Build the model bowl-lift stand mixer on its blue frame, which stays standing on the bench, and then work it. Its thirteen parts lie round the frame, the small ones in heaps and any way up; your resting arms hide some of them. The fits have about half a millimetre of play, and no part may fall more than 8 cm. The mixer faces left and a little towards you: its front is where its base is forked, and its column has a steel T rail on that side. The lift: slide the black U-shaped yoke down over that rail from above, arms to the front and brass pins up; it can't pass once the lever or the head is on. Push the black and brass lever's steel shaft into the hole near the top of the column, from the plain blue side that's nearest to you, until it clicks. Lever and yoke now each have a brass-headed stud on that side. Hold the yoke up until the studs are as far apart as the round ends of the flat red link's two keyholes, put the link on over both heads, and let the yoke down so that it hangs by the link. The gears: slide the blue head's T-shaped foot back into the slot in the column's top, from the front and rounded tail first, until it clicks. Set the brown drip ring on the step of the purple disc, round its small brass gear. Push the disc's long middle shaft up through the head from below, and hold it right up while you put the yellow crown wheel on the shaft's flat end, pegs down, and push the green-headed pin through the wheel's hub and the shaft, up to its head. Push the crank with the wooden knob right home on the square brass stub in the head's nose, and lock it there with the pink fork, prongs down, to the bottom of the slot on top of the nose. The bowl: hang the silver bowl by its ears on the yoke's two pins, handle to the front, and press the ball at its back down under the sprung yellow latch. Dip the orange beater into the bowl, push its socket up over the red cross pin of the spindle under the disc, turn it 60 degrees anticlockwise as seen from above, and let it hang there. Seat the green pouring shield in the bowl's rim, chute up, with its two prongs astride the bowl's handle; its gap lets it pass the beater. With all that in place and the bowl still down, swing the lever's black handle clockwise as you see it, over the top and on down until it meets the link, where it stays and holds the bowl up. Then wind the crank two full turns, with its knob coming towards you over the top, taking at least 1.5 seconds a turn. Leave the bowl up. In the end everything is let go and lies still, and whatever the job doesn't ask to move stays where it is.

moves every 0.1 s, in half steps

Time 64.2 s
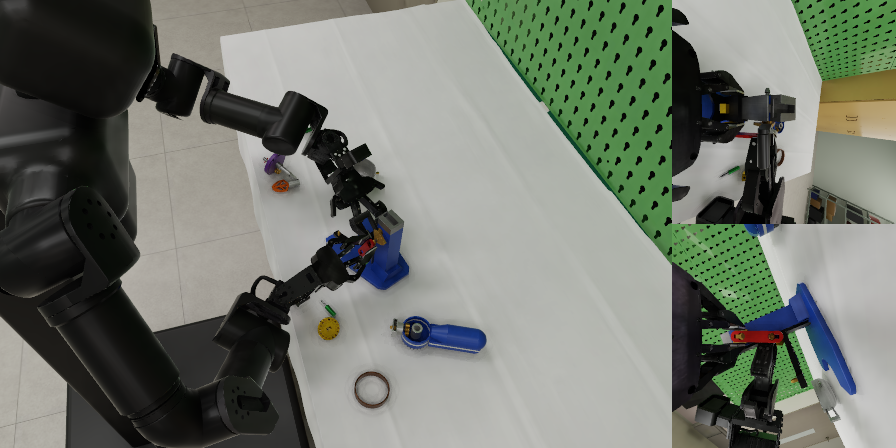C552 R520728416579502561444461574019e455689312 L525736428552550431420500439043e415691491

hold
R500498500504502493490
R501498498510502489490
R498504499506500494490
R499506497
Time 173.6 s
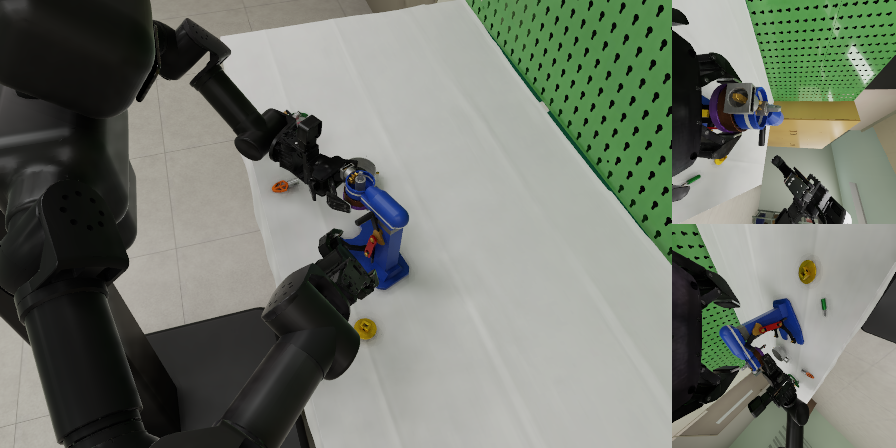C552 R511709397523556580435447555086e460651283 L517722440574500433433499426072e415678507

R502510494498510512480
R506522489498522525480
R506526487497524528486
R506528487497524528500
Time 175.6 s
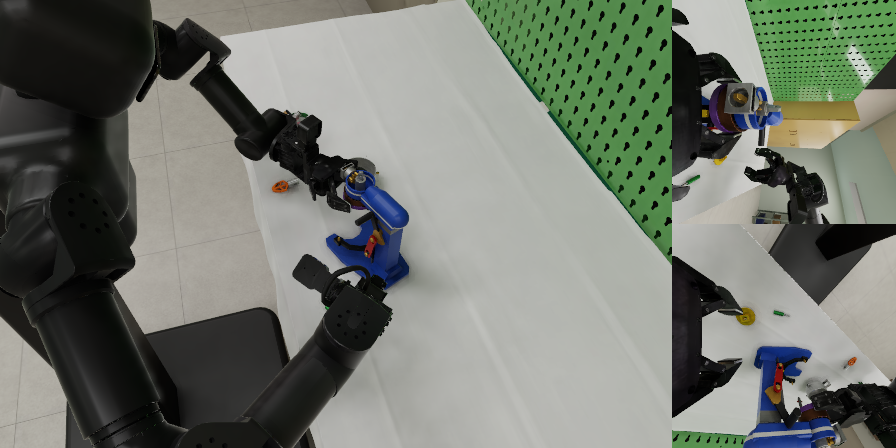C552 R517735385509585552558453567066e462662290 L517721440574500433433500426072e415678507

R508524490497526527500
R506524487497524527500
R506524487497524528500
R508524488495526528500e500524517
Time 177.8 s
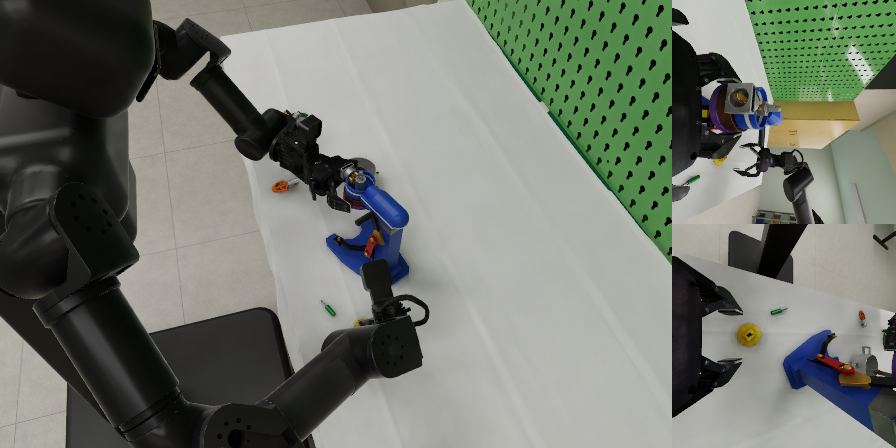C552 R520752379486587548596500528066e465673302 L517721440574500433433500426072e415678507

R486552527
R486544523
R492532516
R494526513
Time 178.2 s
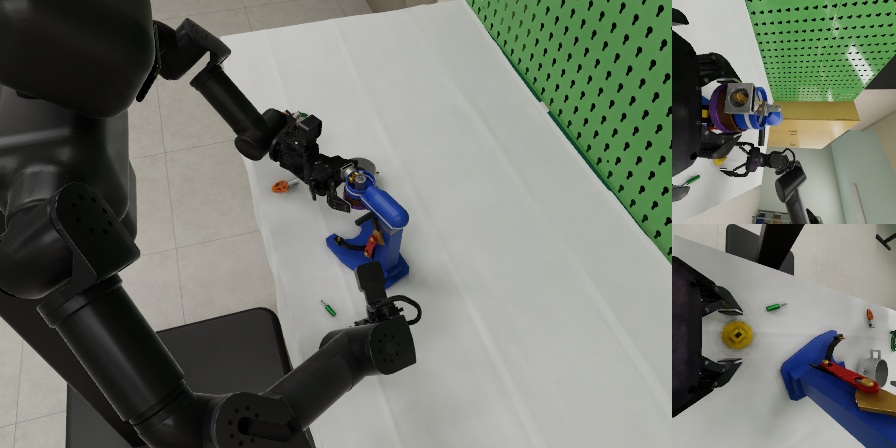C552 R518760384486587548596500529066e465676306 L517721440574500433433500426072e415678507

R496514505500500500470
R497506503500500500470
R497502501500498500480
R497500501500498500489
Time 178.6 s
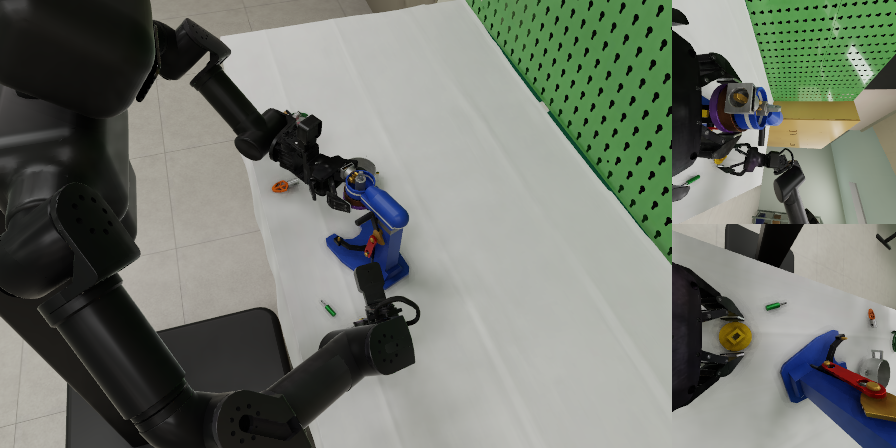C552 R518761384486587548596500529048e465677307 L517721440574500433433500426072e415678507

R498500499499500502489
R498500499499500502489
R499488502
R499474502
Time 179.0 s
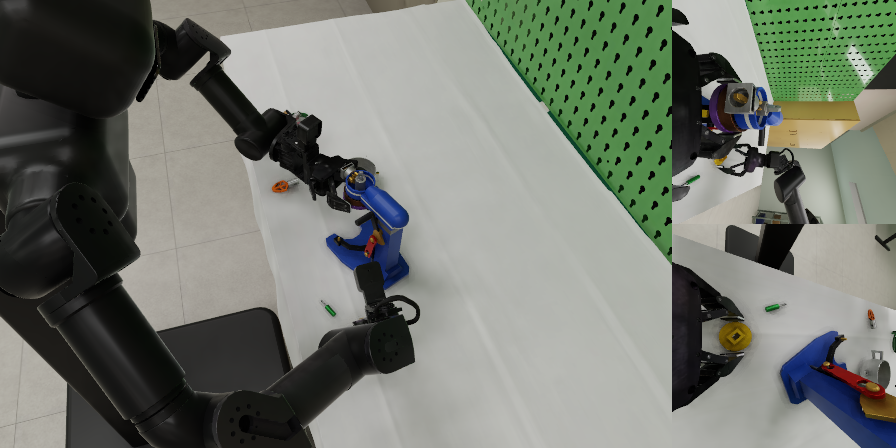C552 R517760384485587548596501529048e465677307 L517721440574500433433500426072e415678507

R502454501
R506438500
R508458501
R506482502
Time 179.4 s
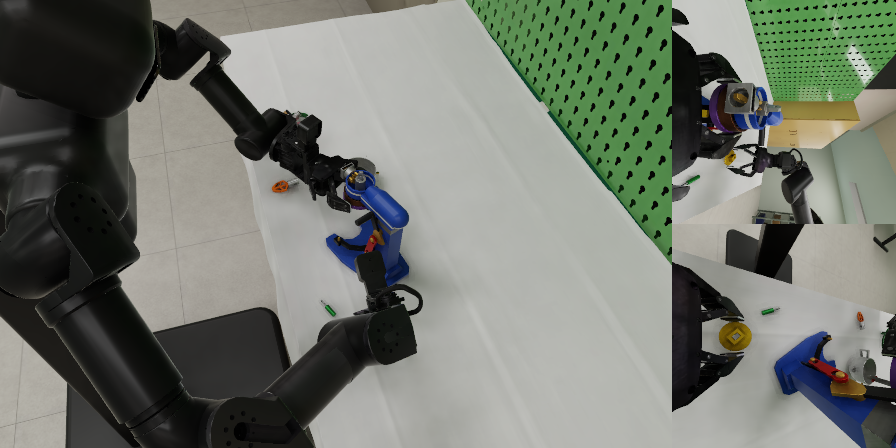C552 R518752384485587548596500529048e465674304 L517721440574500433433500426072e415678507

hold
hold
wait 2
R490456518500496500490
R479414535500492500490
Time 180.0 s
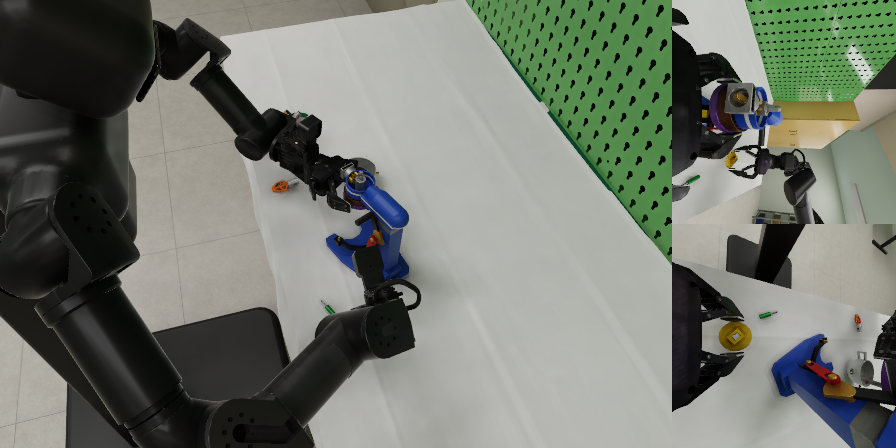C552 R515747386483587547595502531048e466673303 L517721440574500433433500426072e415678507

R479390548501490496490
R481390544501490496490
R478390545501488496490
R480392546501490496490
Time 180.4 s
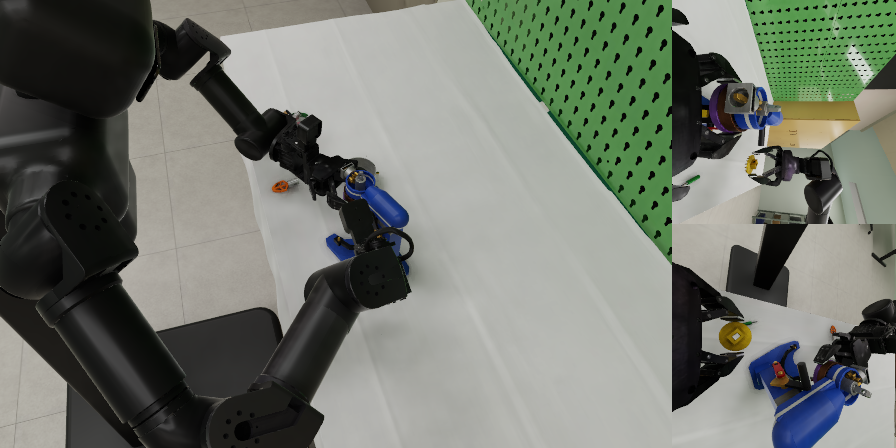C552 R511728394481587545593501537048e469668302 L517721440574500433433500426072e415678507

R484398554501490498490
R486404559501488498490
R496416573501488496490
R504430582501490496490
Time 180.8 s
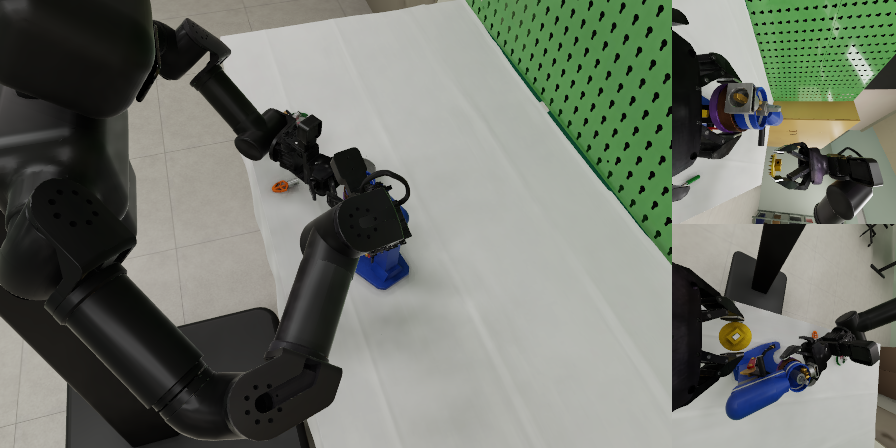C552 R508708407478587544590501544048e477664311 L517721440574500433433500426072e415678507

R511450580501490498490
R515466573501492498490
R515472568501494498490
R508482543
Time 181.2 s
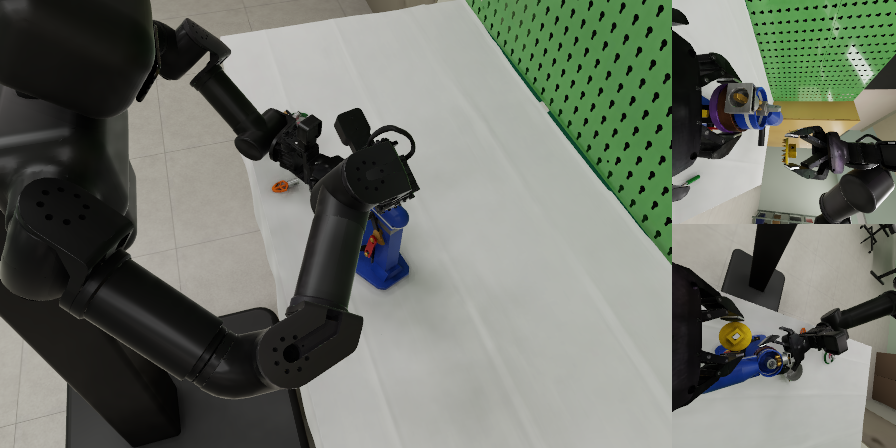C552 R510701421476587543587500549048e484661325 L517721440574500433433500426072e415678507

R510482544498496499490
R514482558498494499490
R514474570501492498490
R510482546
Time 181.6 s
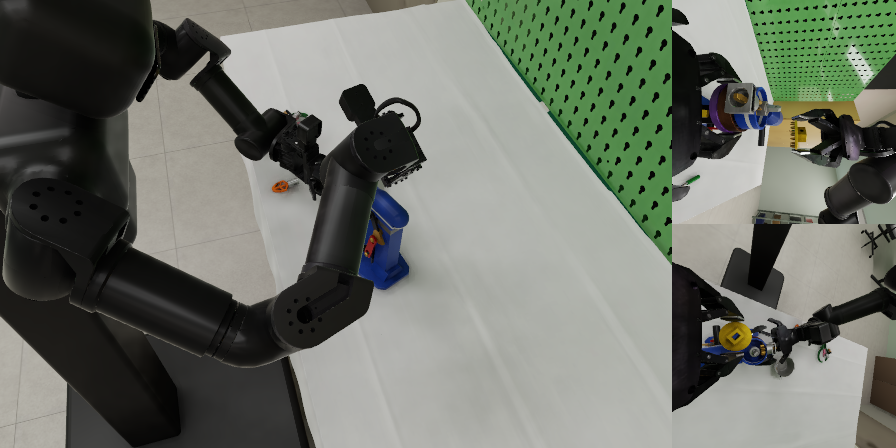C552 R512697432474587542585500552048e488659335 L517721440574500433433500426072e415678507

R510488539500496500490
R511490542498494499490
R508490543
R509490537
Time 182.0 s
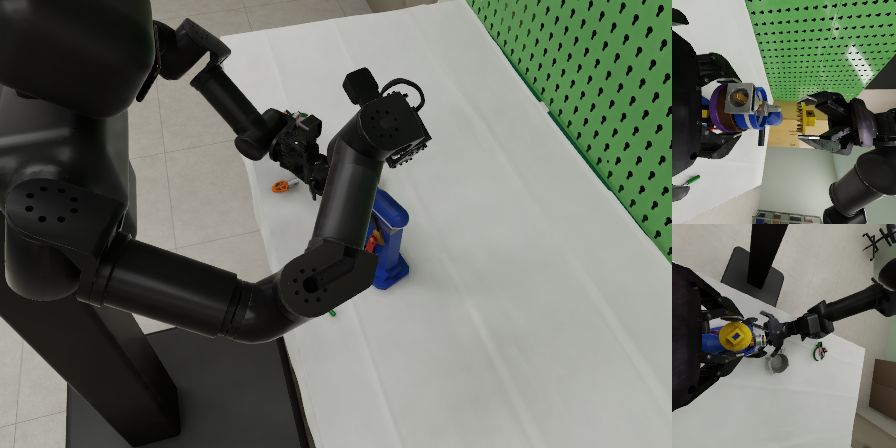C552 R514695440473587541584500554048e489656343 L517721440574500433433500426072e415678507

R506494525500498500490
R504504512
R502514505
R501518503
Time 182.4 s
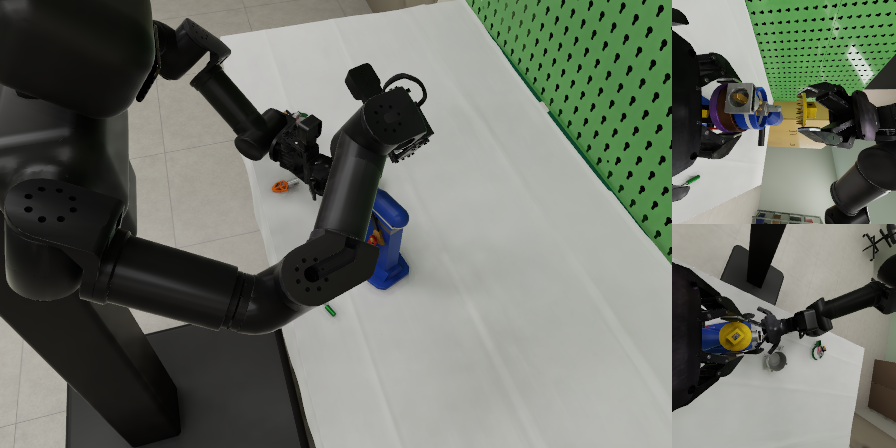C552 R515696442473587541584500555048e489656346 L517721440574500433433500426072e415678507

R499520502
R499518502
R499518504
R499516504
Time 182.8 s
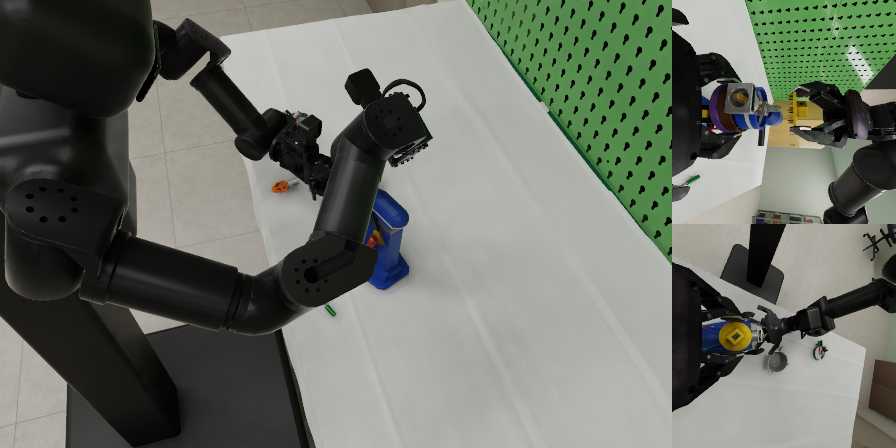C552 R514699443473587541584500555048e489657347 L517721440574500433433500426072e415678507

R499510502
R500504500e503492499
hold
R504500499
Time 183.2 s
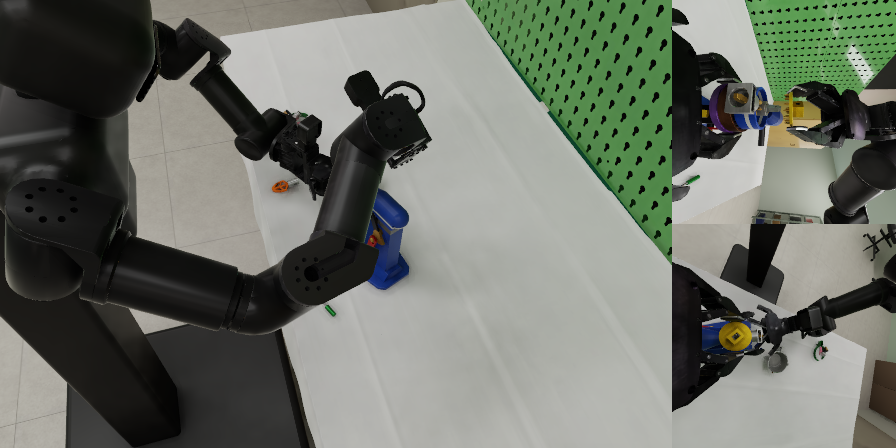C552 R514699443473587540584501555048e489657347 L517721440574500433433500426072e415678507

hold
hold
hold
hold
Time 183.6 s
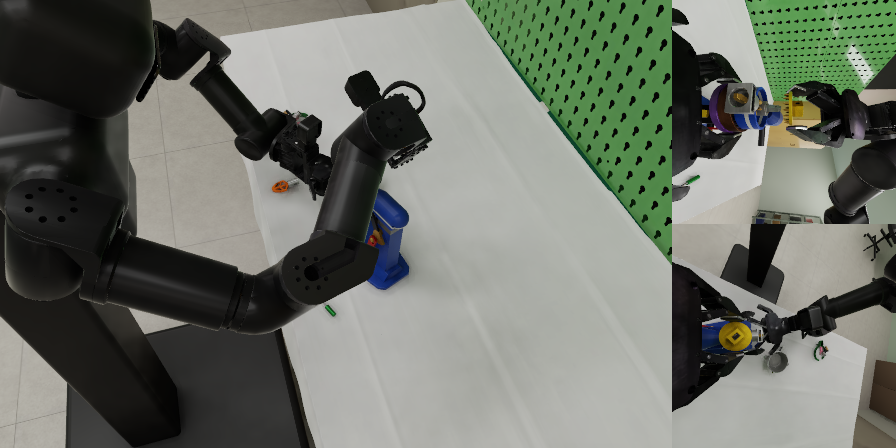C552 R514699443473587540584501555048e489657347 L517721440574500433433500426072e415678507

hold
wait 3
R501506498500496500490
R501512498501494503490
R499516497500496506490
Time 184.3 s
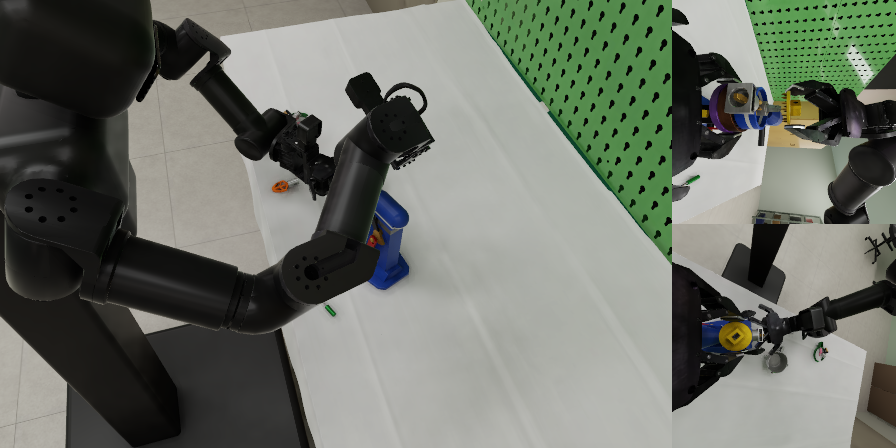C552 R515701443471587540582501557048e489657347 L517721440574500433433500426072e415678507

R496512499
R496506501
R496502501
R496502501
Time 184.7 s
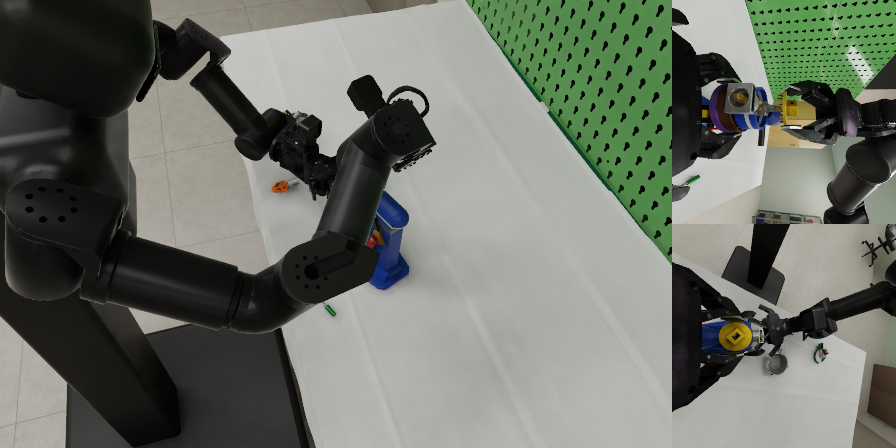C552 R515701443470587540582502557048e489657347 L517721440574500433433500426072e415678507

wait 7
R500502500
R500506500
R500510500
R502514501
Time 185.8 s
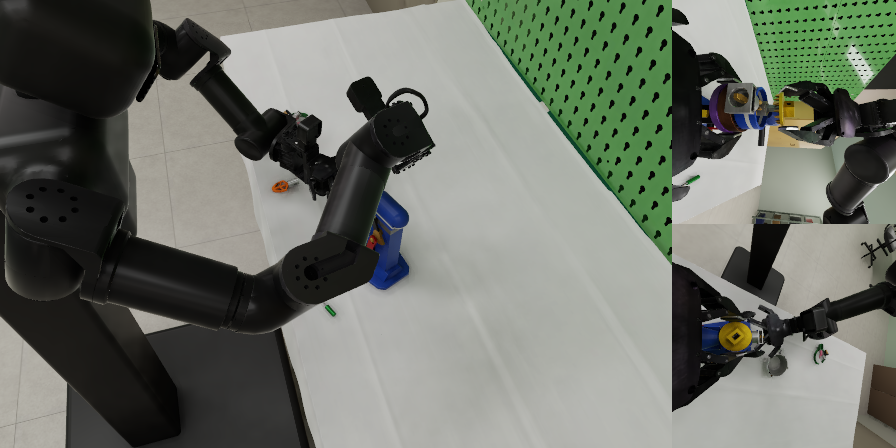C552 R514703443469586540582503558048e488658347 L517721440574500433433500426072e415678507

R502516501
R502510501
R500504500
hold
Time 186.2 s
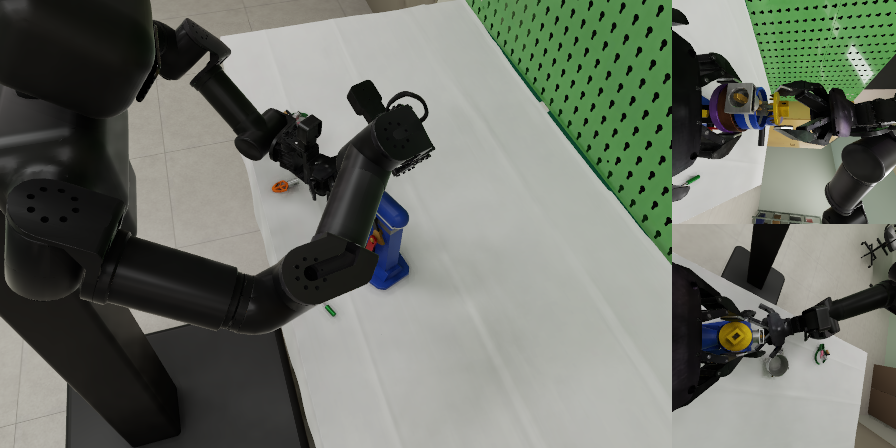C552 R514704443469586540582503557048e488658347 L517721440574500433433500426072e415678507

hold
R500508500
R500514500
R500510500
R500510500
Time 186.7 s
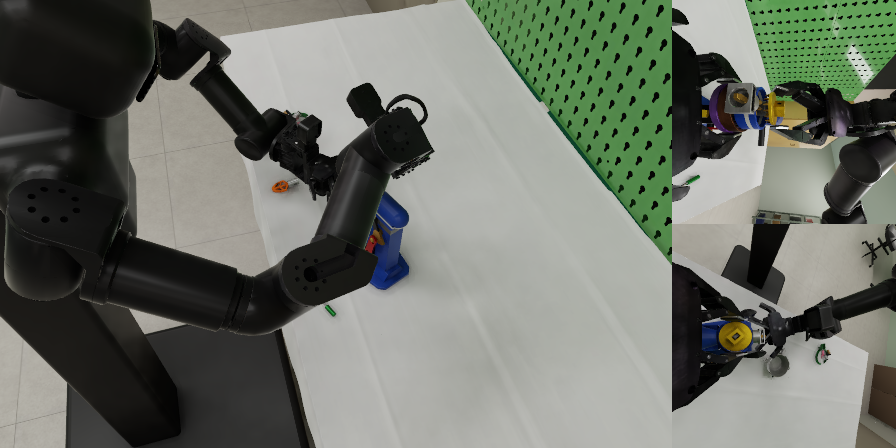C552 R514706443469586540582502557048e488659347 L517721440574500433433500426072e415678507

R500510500
R500512500
R500512500
R500510500
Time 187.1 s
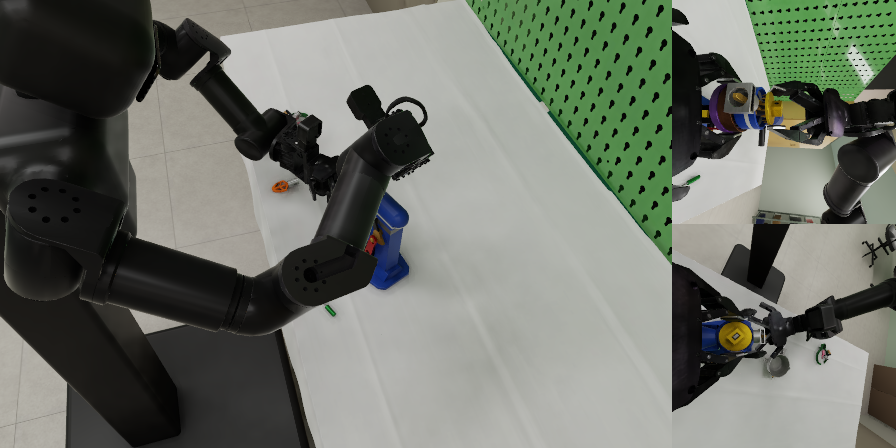C552 R514707443469586540582502558048e488659347 L518721440574500433433500426072e415678507

R500508500
R500506500
R501506498
R501506498
R500506500
R501504498
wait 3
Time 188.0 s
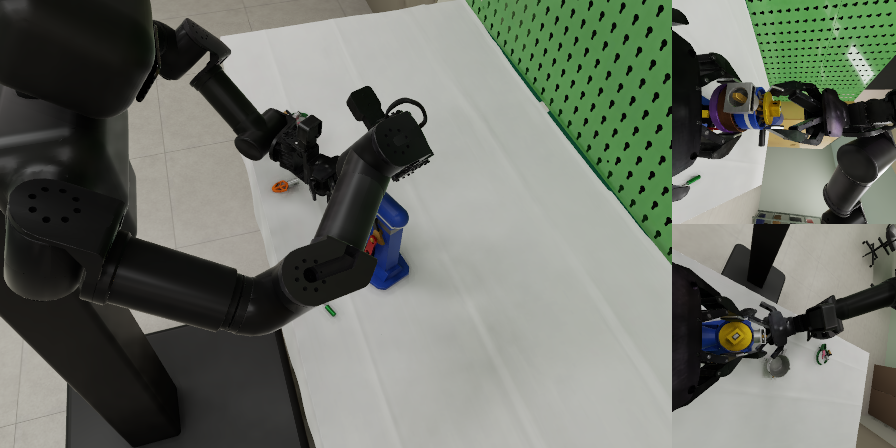C552 R514708443470586540582502558048e487660348 L518722440574500433433500426072e415678507

R500502500498500499518
R500502500498500499518
R500498500500500500514
R502494501
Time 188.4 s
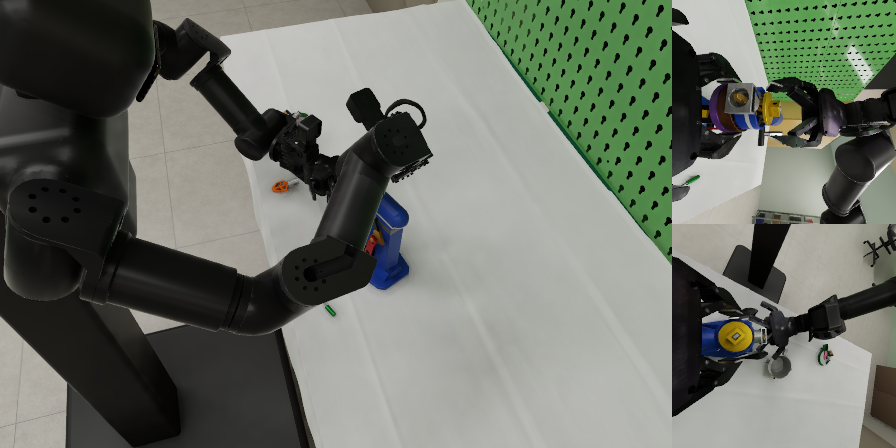C552 R514709443470587539582503557065e488660348 L517721440574499433433500426072e415678507

R502494501
R499494502
R499496502
R506480494
R512464485
R523440476
